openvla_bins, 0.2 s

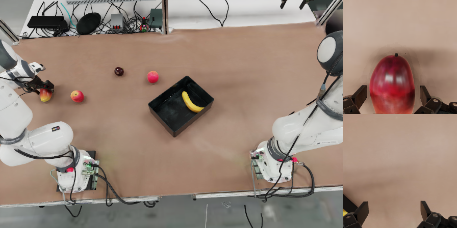R 569 -503 910, 0 48 87, 100 2 -1, 84. L -816 -138 1254, 2 44 90, 99 -16 6, 84. Camera 1076, -1 -44 -90

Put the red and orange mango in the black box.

128 128 128 128 128 128 253 128 128 128 128 128 128 255
